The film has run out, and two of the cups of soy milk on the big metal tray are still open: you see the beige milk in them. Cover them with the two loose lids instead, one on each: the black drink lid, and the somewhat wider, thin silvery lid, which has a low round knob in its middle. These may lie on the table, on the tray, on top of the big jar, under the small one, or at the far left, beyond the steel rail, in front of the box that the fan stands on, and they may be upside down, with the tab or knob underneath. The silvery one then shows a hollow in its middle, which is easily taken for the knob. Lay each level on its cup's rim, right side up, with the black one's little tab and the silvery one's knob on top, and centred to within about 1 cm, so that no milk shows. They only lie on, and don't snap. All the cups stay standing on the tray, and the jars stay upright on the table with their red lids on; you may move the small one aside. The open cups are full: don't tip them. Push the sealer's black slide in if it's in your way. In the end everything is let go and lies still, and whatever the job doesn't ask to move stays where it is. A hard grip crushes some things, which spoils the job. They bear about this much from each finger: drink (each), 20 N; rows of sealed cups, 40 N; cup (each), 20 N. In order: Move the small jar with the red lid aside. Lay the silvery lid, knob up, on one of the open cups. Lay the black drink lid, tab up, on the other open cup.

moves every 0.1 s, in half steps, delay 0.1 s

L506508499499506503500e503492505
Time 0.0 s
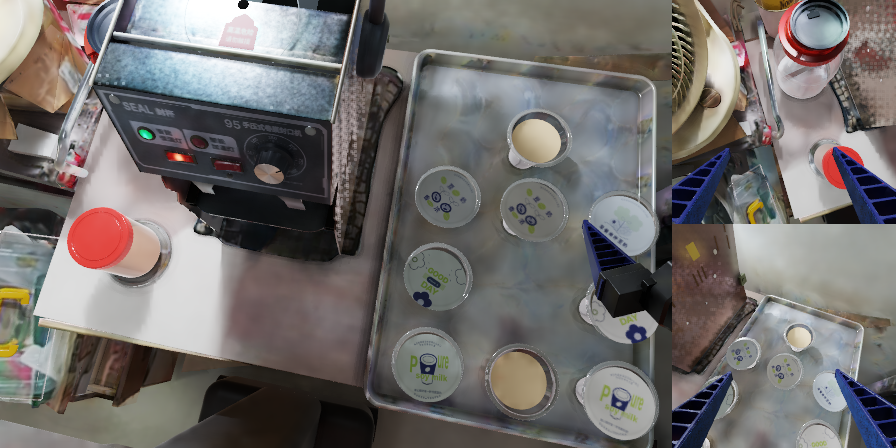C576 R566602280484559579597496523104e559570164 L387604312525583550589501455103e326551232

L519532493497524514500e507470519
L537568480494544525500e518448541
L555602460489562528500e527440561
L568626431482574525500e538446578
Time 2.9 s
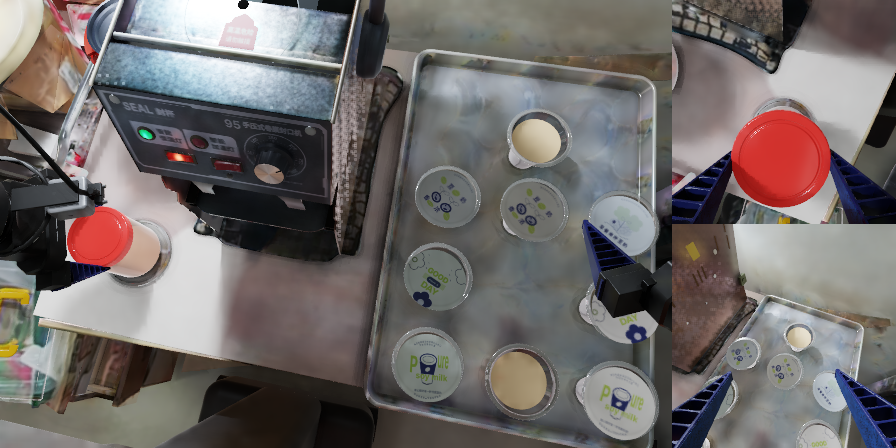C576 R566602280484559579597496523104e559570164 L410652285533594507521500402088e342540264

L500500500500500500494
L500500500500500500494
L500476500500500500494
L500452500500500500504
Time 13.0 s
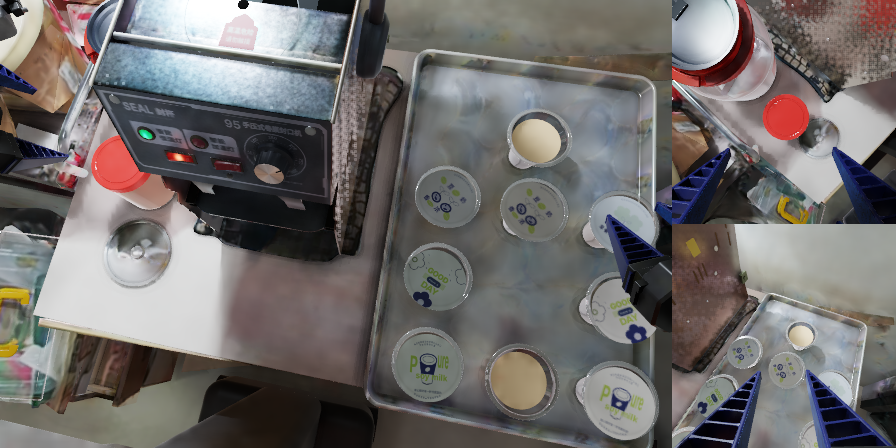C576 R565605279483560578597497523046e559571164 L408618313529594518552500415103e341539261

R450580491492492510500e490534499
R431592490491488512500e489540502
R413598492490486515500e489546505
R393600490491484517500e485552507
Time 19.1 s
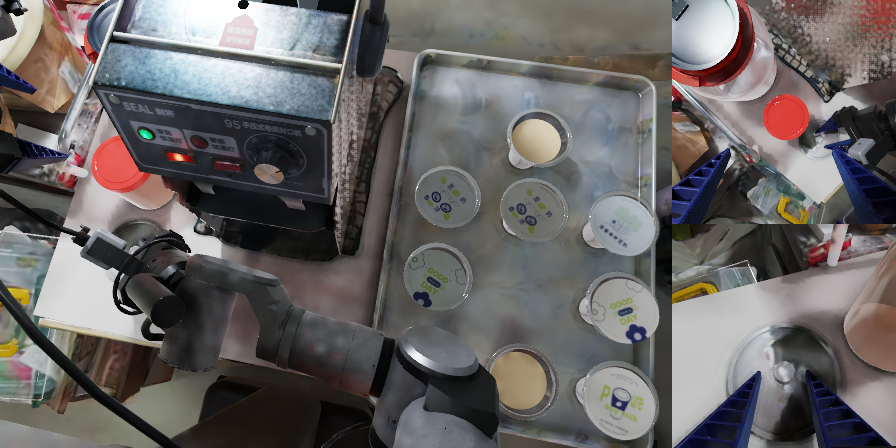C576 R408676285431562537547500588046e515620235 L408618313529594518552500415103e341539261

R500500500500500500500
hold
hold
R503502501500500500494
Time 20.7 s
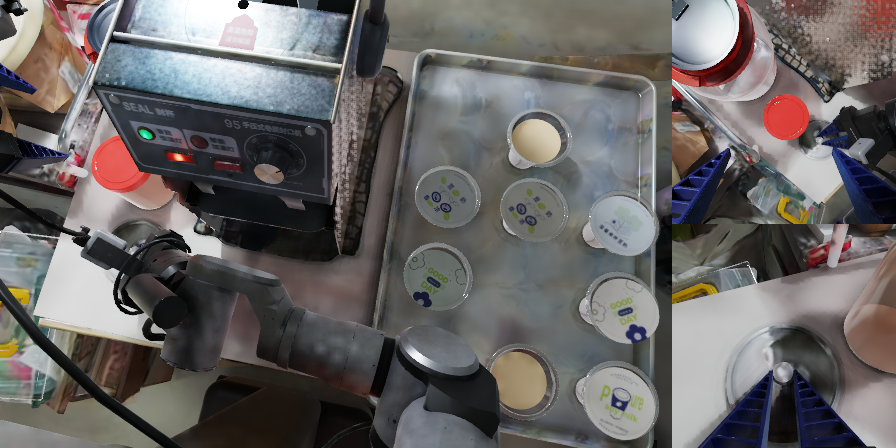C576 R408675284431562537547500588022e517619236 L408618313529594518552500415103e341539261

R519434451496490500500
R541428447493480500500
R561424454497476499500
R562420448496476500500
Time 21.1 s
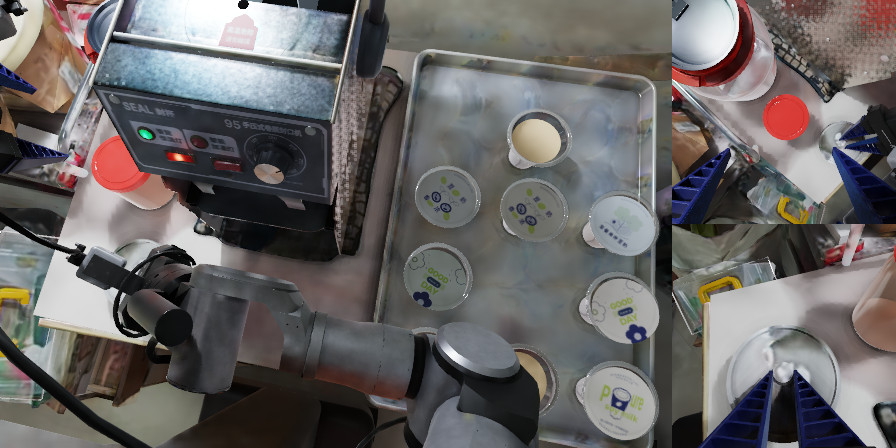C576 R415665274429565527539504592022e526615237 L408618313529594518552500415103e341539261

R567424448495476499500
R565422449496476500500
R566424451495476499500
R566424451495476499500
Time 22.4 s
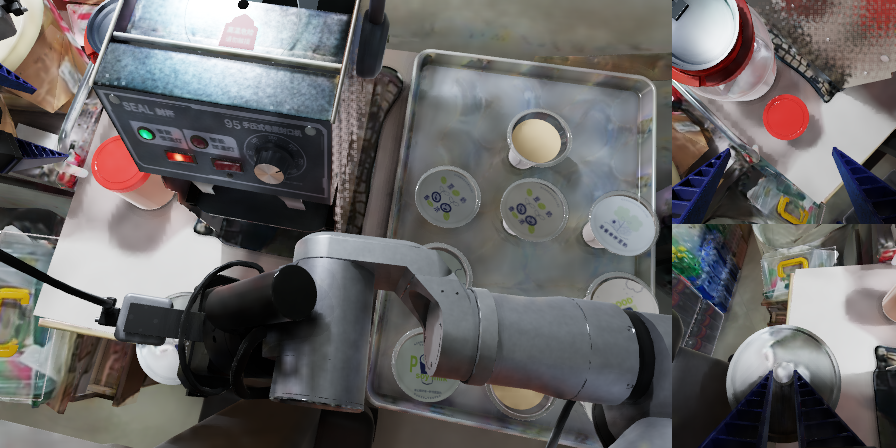C576 R444637251428569496507514599022e557583238 L408618313529594518552500415103e341539261

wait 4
R508502505499502498500e505498492
R535506519498508497500e520494471
R575514534494516494500e539484444
R612522542491524489500e550470421
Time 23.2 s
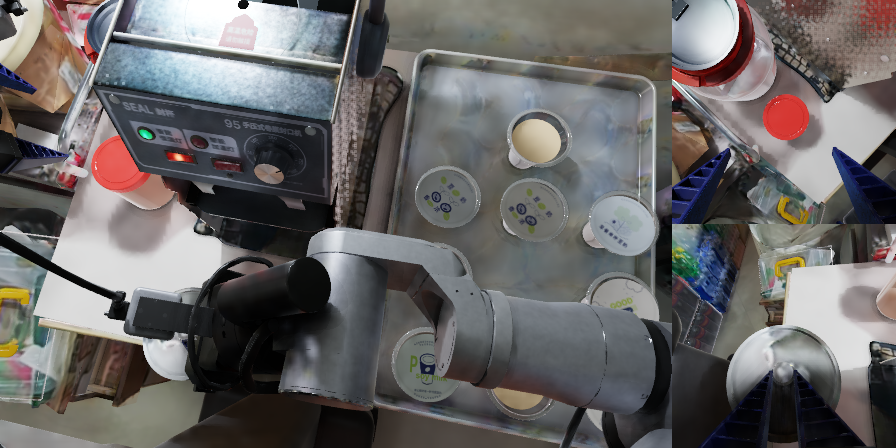C576 R449637253428569497510514598022e560581234 L408618313529594518552500415103e341539261

R638522538491526485500e551456406
R655518525491524482500e546440402
R662512512490522480500e535424404
R655504497492518479500e524416416
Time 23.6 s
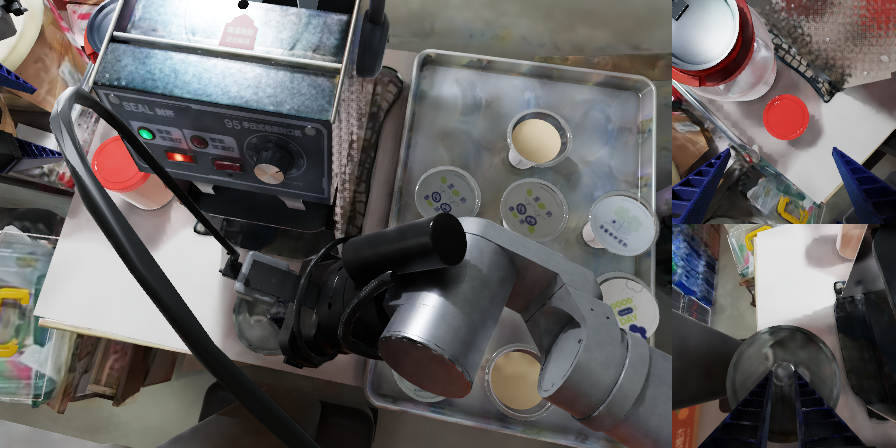C576 R477641259436577504527518595022e569571217 L408618313529594518552500415103e341539261

R637494487492512479500e512414432
R611488482491508482500e502420452
R580486485494504487500e497436469
R548492490498502492500e497460483
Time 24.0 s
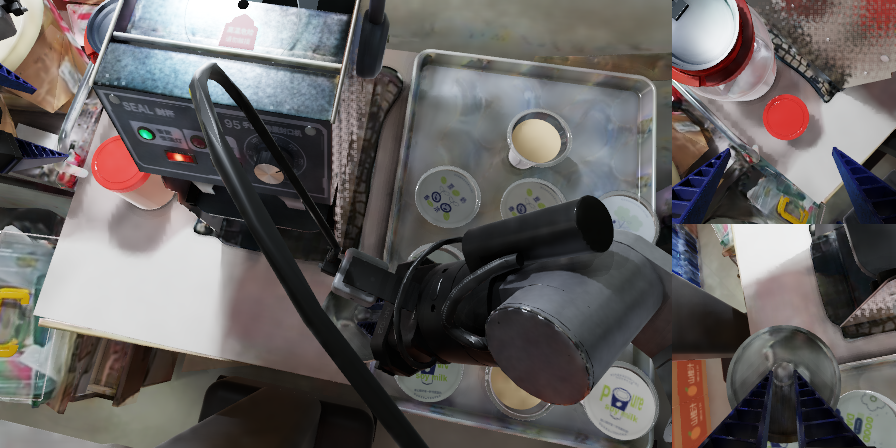C576 R502639257446584504536519591022e572555204 L408618313529594518552500415103e341539261

R520498495e499486494
R506502499
hold
hold
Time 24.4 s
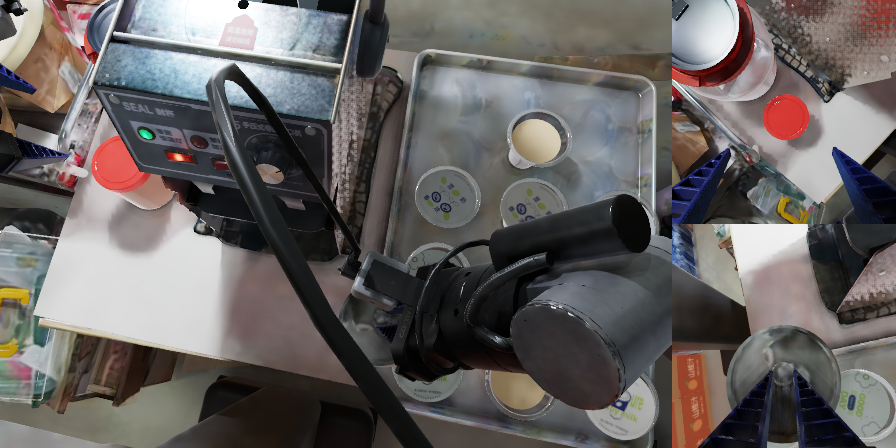C576 R507638256448586504537518591022e571551202 L408618313529594518552500415103e341539261

hold
R508504516502506499500e501510502
R525510564509520499500e502524503
R551514623519538500500e504542507
R582516670529556501500e502558508
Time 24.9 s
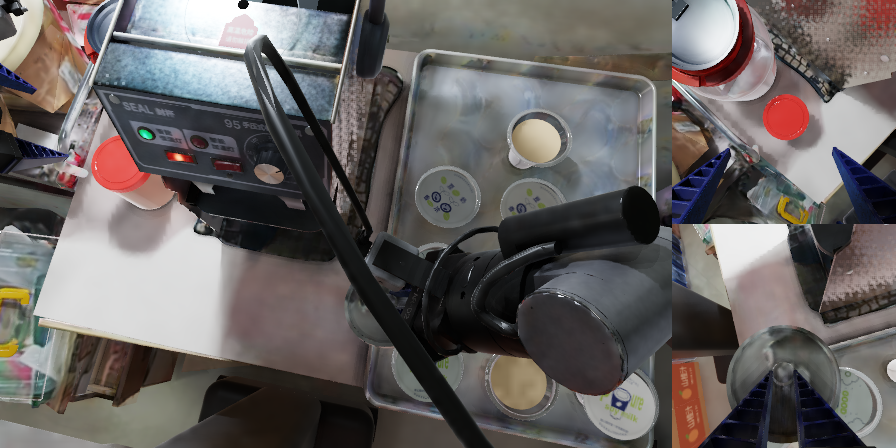C576 R510639265450585513546514587022e571555202 L408618313529594518552500415103e341539261

R613516691533570504500e501568509
R640518689532576506500e496576512
R659522670530576507500e491580512
R666524638529574508500e487578513
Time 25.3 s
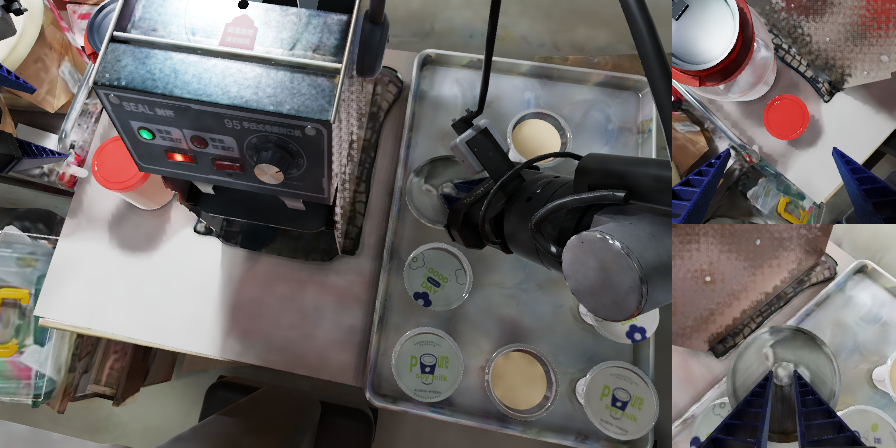C576 R535643303464576554583500556022e571569204 L408618313529594518552500415103e341539261

R657530601524568509500e483570510
R635536565519556507500e483560510
R603534538513540506500e485546509
R562522518508524505500e490528506
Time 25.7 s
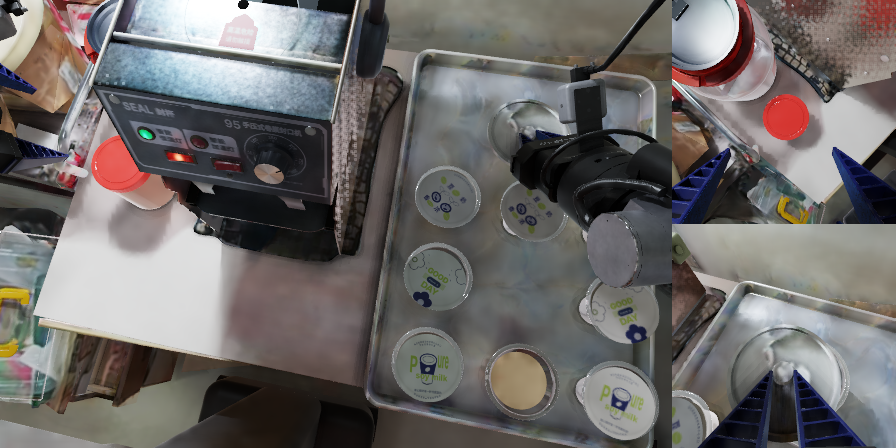C576 R564649322490564576599499514022e568582207 L408618313529594518552500415103e341539261

R526508508503510501500e497512502
R507500503
hold
hold
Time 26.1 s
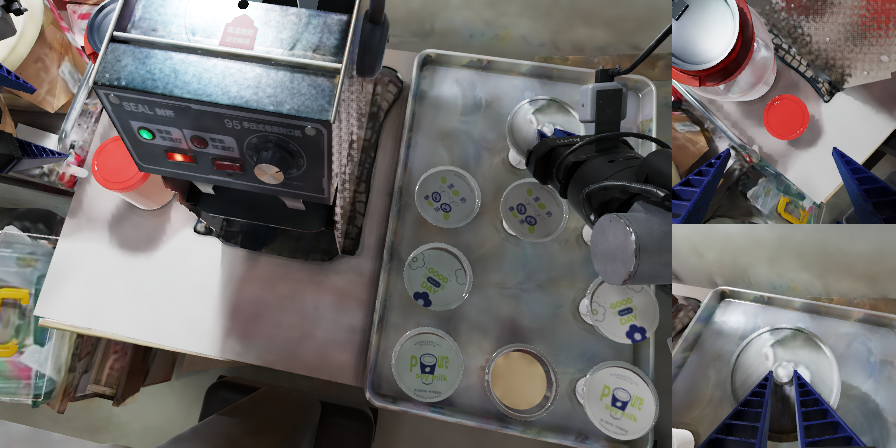C576 R570651324495563578600500507022e567585207 L408618313529594518552500415103e341539261

hold
R499502498
R499506498501500502500
R498510497
R500510496501500502500
R501510497
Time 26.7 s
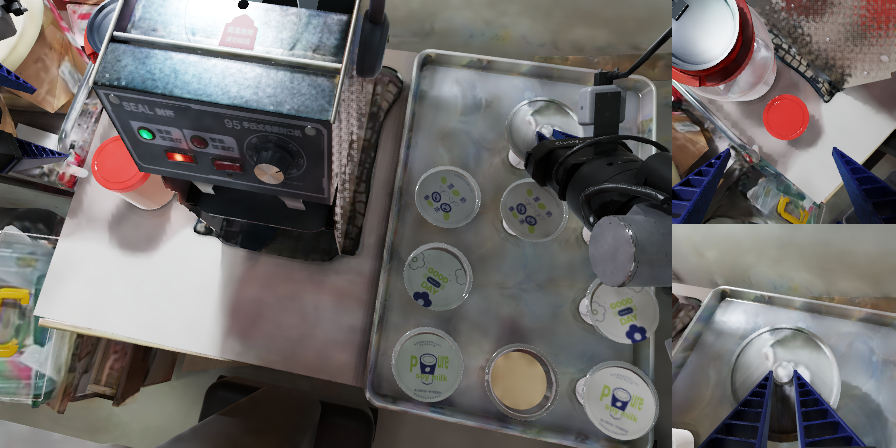C576 R569652323494562578600500507022e567586207 L408618313529594518552500415103e341539261

R501512497
R499512498
R499514498
R499510498
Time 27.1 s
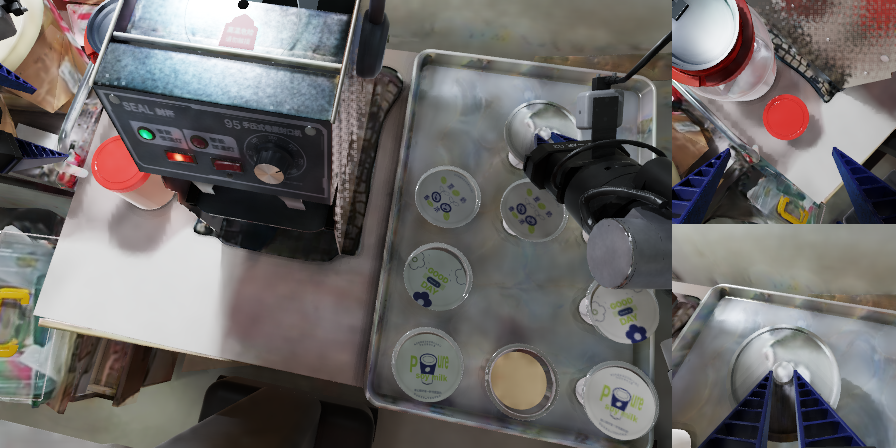C576 R570654323494562578600500507022e566587207 L408618313529594518552500415103e341539261

R499508498
R500508500
R499510498
R499508498
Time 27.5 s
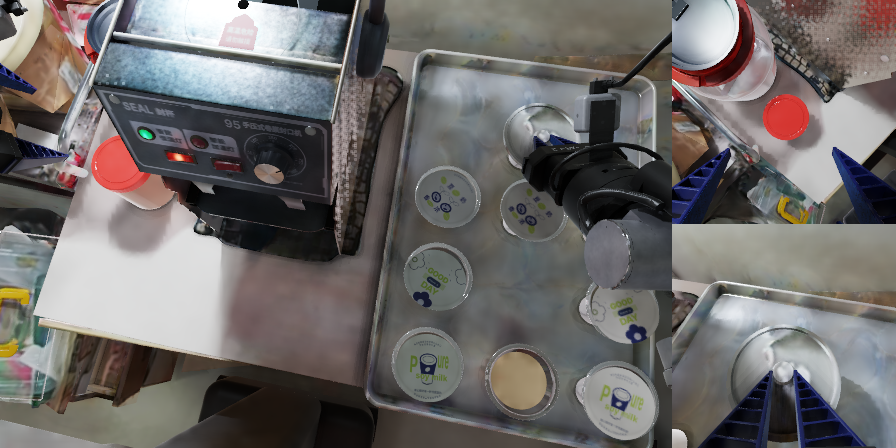C576 R570655323494562578600500507022e566587207 L408618313529594518552500415103e341539261

R499510498
R499512498
R500500500
R500500500
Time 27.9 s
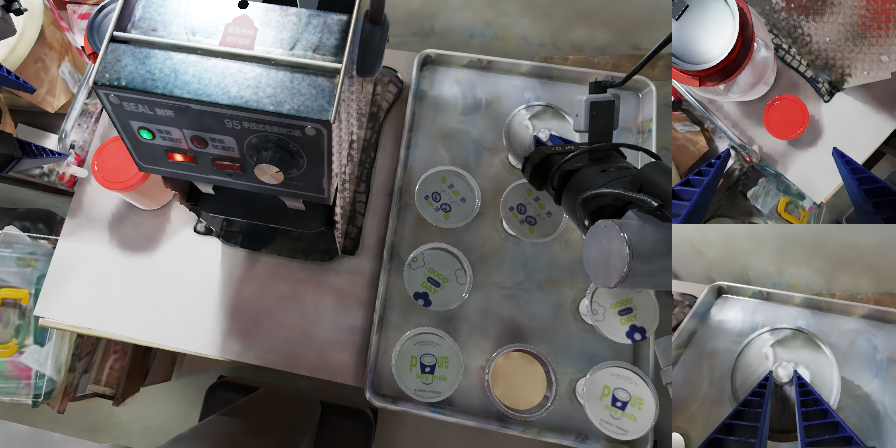C576 R570655324494561579600500507022e566588207 L408618313529594518552500415103e341539261

hold
hold
R499502498500500500519
R499502498502500499519
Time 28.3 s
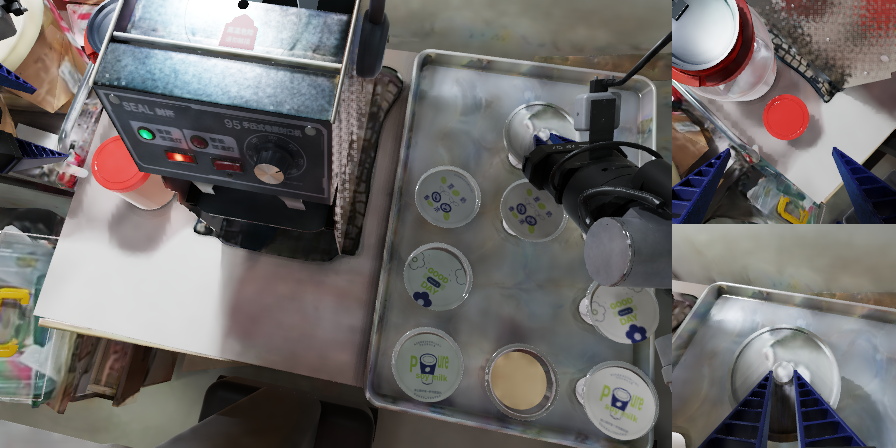C576 R570655324494562579600500507025e566588208 L408618313529594518552500415103e341539261

R499502498500500500513
hold
hold
hold
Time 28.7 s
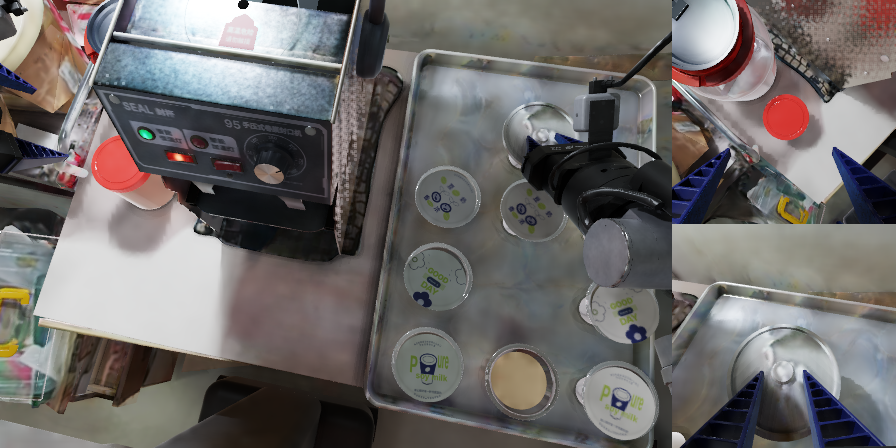C576 R570656324494562579600501507040e566588207 L408618313529594518552500415103e341539261

hold
R500486500
R500472500
R501440502502500499540
R501418502502500499540
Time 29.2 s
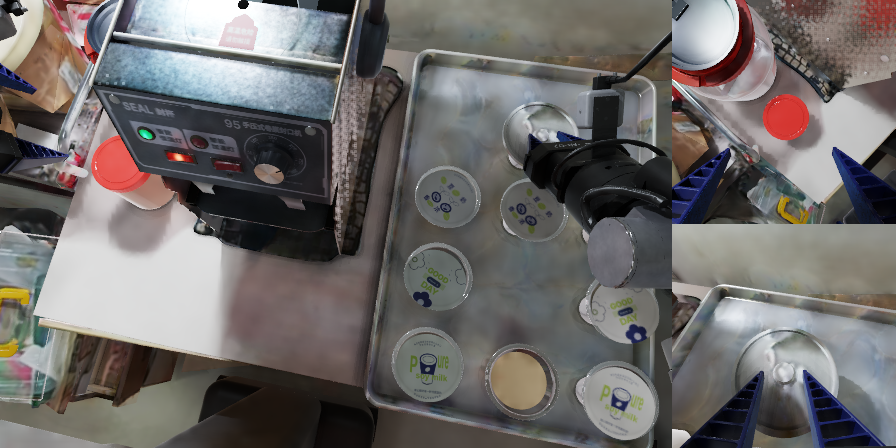C576 R570652323494562578600501507047e567586207 L408618313529594518552500415103e341539261

R502444503502498499540
R499482503502498499529
R500500500500500500517
R500500500500500500506
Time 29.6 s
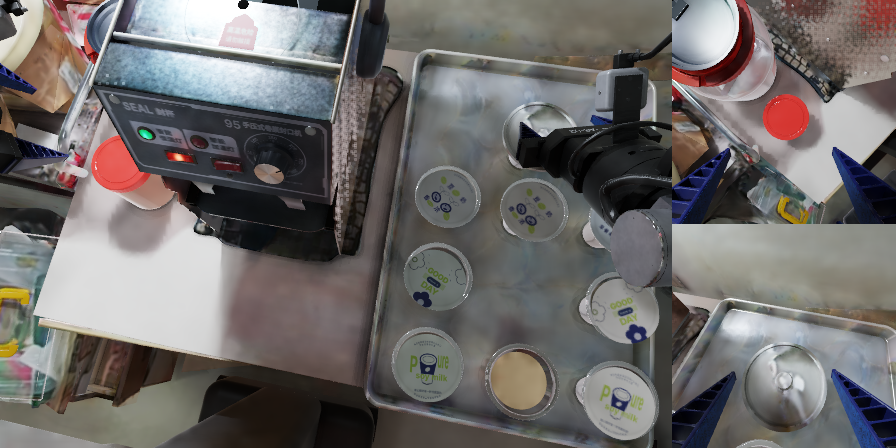C576 R570643324494561579600500507099e569581206 L408618313529594518552500415103e341539261

hold
hold
L502502503502498499500e501500502
L507504519503490498500e504500507
L512506539507482496500e511500514
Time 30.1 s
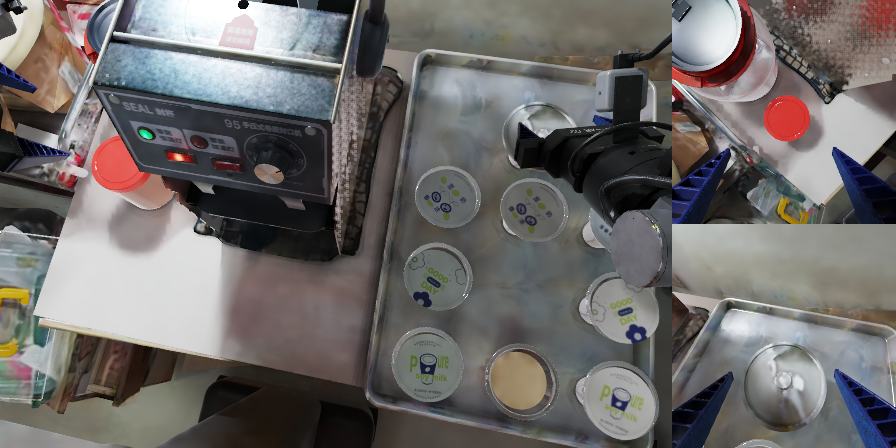C576 R570643324494561579600500507102e569581206 L408618314530594519554500416103e341539261

L520506556510476494500e517498520
L523506568514472492500e522496524
L527502575515470491500e525494527
L528500574516470488500e528494527
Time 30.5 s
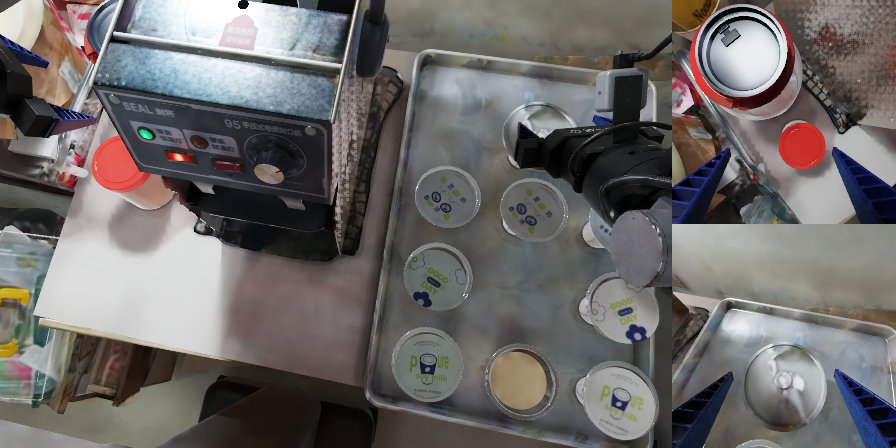C576 R570643324494561579600500507102e569581206 L413619327530590533569503428103e344538265

L532496572515474486500e527492526
L530496566514476485500e529490525
L529492560512480486500e527490521
L522492545510486489500e524490516
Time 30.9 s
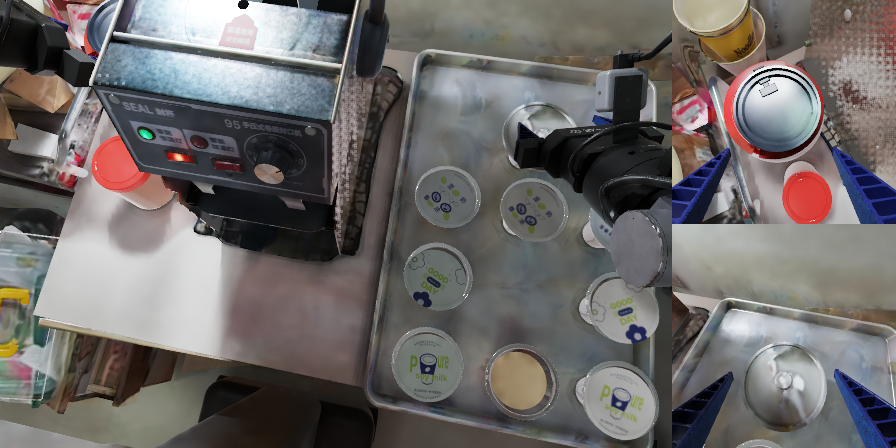C576 R570643324494561579600500507102e569581206 L419618341531582548582502443103e350536270

L519492535509490492500e519492512
L511496519506494494500e511494507
L504500507e504498502
hold
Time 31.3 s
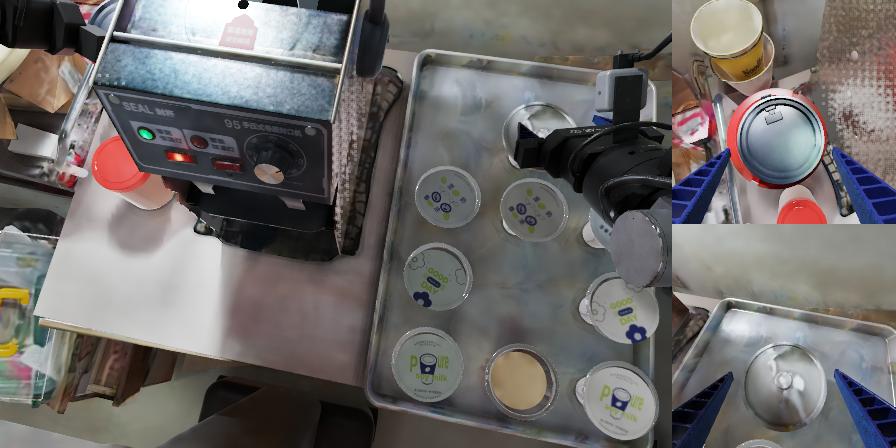C576 R570643324494561579600500507102e569581206 L422616347532578554586500449103e353535272

hold
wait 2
L501506502
L501512502499502503500
L499512503
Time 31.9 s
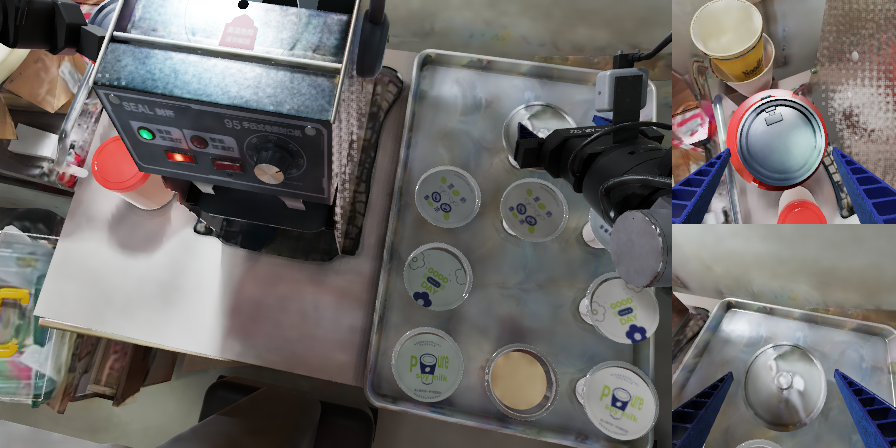C576 R570643324494561579600500507102e569581206 L423617347533578554586500448103e353535272

L499512503
L498512501
L499512498
L499510498
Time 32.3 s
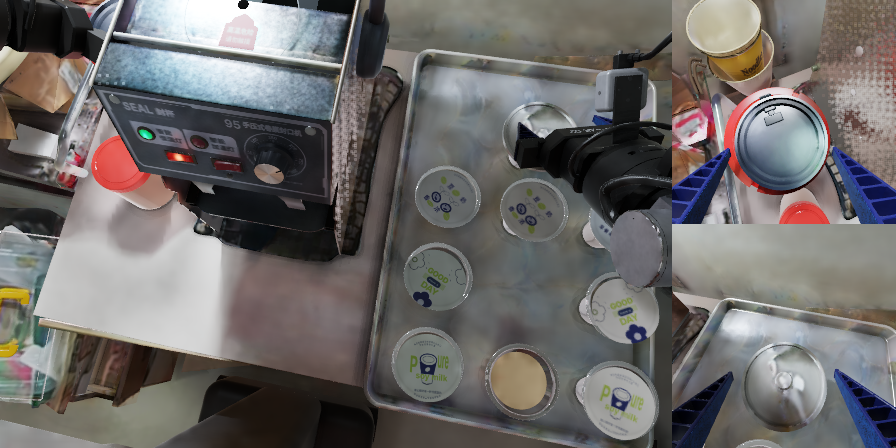C576 R570643324494561579600500507102e569581206 L423619348532578554585501448103e354536273

L501510497
L501510497
L501510497
L499510498
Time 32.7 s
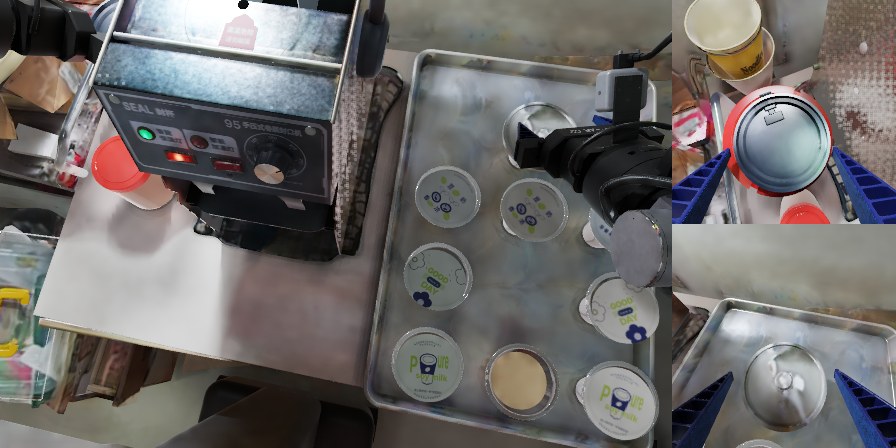C576 R570643324494561579600500507102e569581206 L423621348532578554586501448103e354536274

L499510498
L500510500
L502508499
L501504502
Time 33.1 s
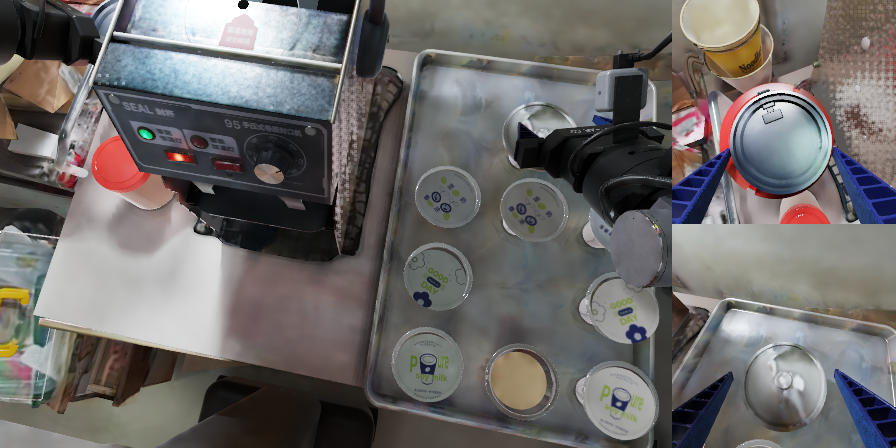C576 R570643324494561579600500507102e569581206 L423622347532578554585501448103e355537274

L503502505
L502502508
L502502503
L500500500499500498494
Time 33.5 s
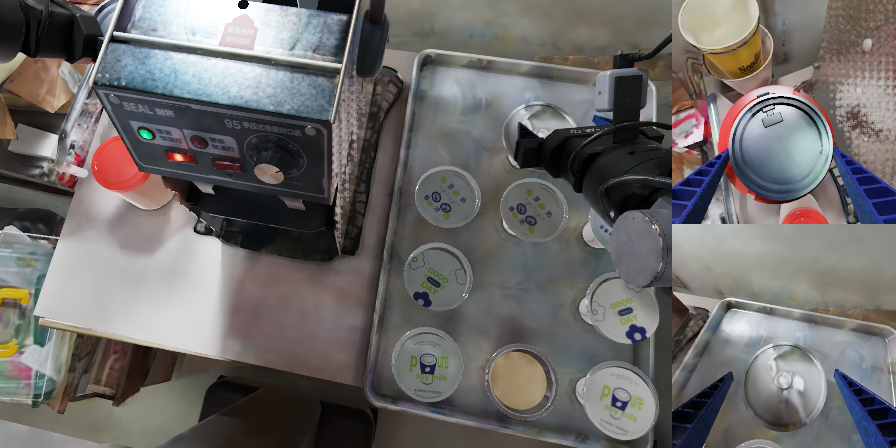C576 R570643324494561579600500507102e569581206 L423623348532578554585501448103e355537275

L500500500499500498494
L498500501500498500488
L498502501500498500488
L502502499500500500488
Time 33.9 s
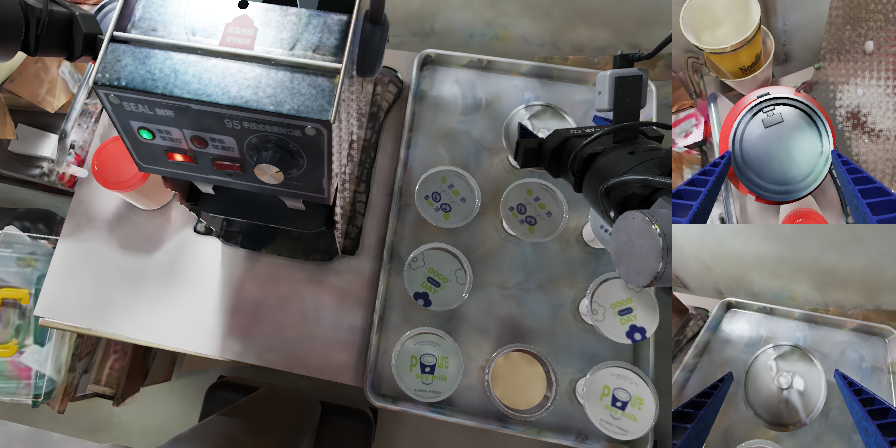C576 R570643324494561579600500507102e569581206 L423623349532578554586500449096e355537275

L502500499500502500494
L502500499500500500494
L500500500500498500494
L500500500500500500504
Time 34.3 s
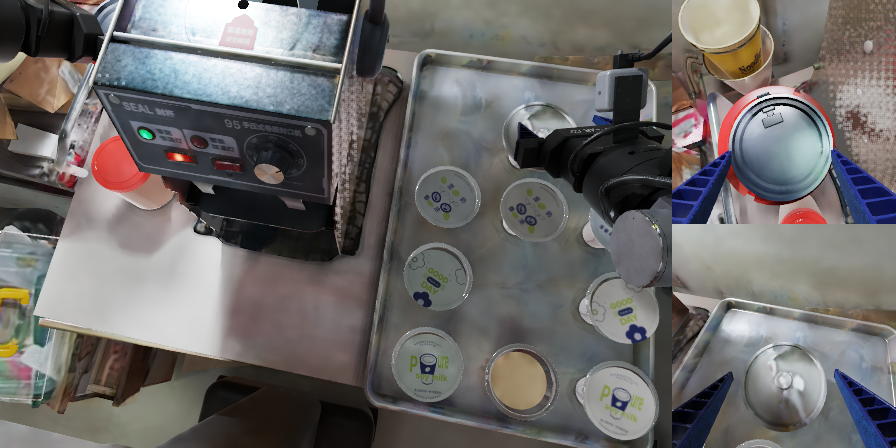C576 R570643324494561579600500507102e569581206 L423623349532578554586500449096e355537275

hold
hold
hold
hold
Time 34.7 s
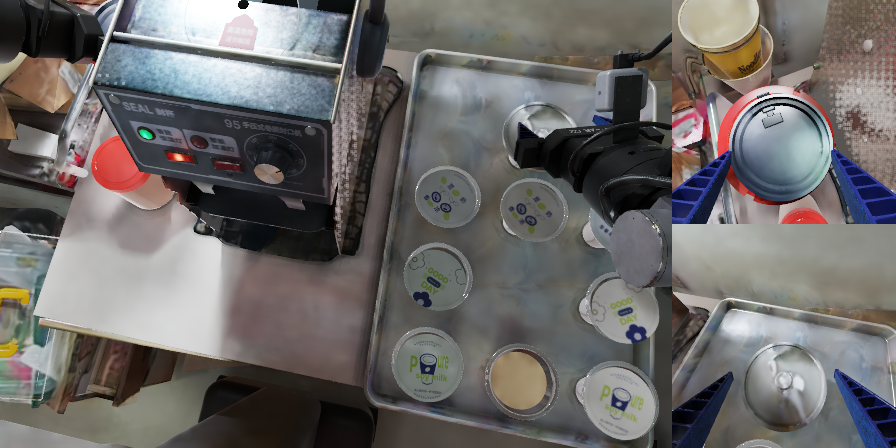C576 R570643324494561579600500507102e569581206 L423623348532578554586500448096e355537274

L483482480
L469464460
L465448442500490504500
L468440428498478508500
L474432418498472508500
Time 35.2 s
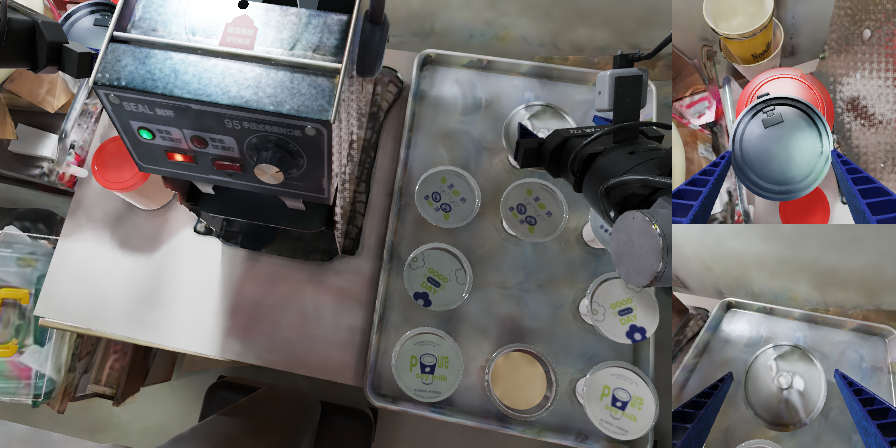C576 R570643324494561579600500507102e569581206 L416616340526579555589502455096e349534267

L472430414499468510500
L471430413499468510500
L469428414499470510500
L467428415500468512500
